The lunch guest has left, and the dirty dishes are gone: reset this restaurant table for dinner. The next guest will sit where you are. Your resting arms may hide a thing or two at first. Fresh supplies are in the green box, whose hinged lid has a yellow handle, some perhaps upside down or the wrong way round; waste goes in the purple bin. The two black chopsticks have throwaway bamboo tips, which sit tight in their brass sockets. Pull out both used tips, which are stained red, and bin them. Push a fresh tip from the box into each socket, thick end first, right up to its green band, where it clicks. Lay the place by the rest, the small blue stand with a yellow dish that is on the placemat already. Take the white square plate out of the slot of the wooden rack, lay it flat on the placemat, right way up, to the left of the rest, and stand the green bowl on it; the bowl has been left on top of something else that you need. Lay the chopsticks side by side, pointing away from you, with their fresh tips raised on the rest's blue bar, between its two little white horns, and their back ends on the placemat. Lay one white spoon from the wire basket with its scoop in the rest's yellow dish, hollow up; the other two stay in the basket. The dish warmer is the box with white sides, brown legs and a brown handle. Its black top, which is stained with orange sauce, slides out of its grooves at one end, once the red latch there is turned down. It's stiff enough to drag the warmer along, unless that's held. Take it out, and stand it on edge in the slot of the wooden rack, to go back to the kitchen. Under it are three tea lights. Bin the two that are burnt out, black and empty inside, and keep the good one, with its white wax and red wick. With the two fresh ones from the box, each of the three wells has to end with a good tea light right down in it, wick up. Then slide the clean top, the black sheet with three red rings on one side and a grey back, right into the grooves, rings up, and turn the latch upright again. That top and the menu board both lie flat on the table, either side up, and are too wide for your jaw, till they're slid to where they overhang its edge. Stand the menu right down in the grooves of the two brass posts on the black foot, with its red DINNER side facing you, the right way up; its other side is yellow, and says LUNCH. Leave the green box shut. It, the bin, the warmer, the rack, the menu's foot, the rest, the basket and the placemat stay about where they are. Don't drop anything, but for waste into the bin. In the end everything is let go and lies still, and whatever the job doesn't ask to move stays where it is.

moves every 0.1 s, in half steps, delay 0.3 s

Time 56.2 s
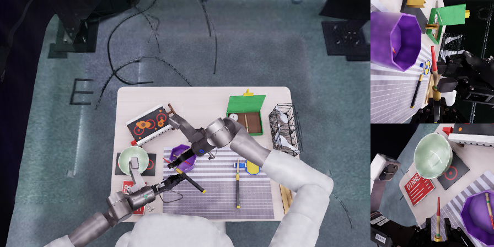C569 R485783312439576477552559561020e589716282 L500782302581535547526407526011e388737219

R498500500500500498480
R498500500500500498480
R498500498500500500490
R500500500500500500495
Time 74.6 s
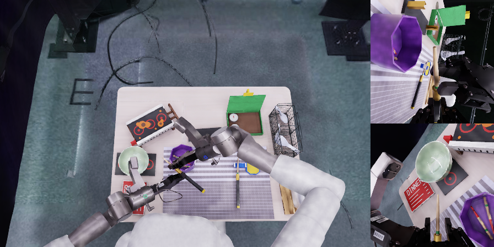C569 R486782312432572487550559563024e596713278 L499782303581536547526407526011e388737219

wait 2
R517482504
R533464507
R550422497503498492500
R556390480506494485500
R566406454511490474511
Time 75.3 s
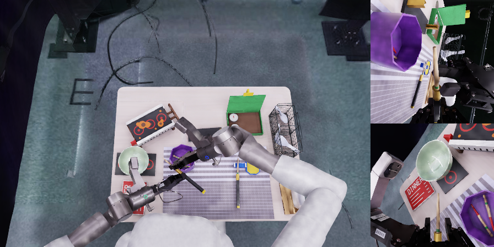C569 R489779312432572486550559563024e599710276 L500782302581536547526407526011e388737219

R584442434513488464511
R572506436510488468507e529452480
R556556450507490475500e516474488
R539566464501494482500
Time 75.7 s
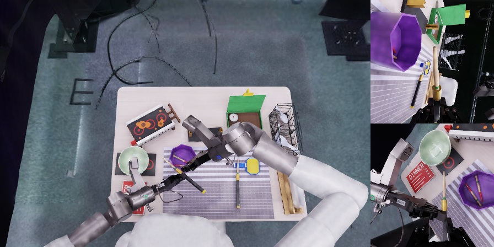C569 R504763302448584486557547568034e606702273 L500782302581536547526407526011e388737219

R521546479501496490500
R512530488
R507522489500498498500e501484506
R503510494e499482508
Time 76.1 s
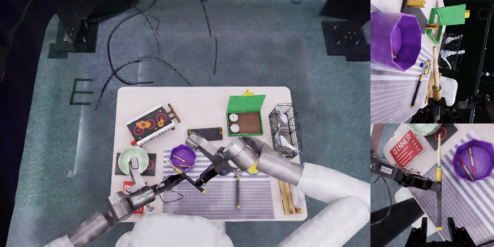C569 R512773295460591487559537572035e609697271 L500782302581536547526407526011e388737219

R504502501
hold
hold
hold
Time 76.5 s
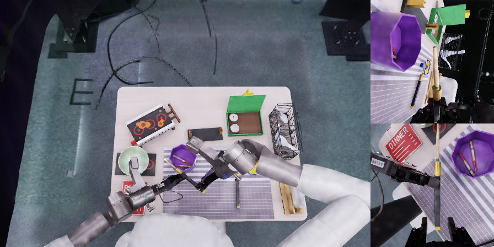C569 R512775294460591486559537572035e609696271 L500782302581536547526407526011e388737219

R494518499
R487534494502498498500
R484542486500498498489
R482542488498498498489
R489532491498498498493e486500518
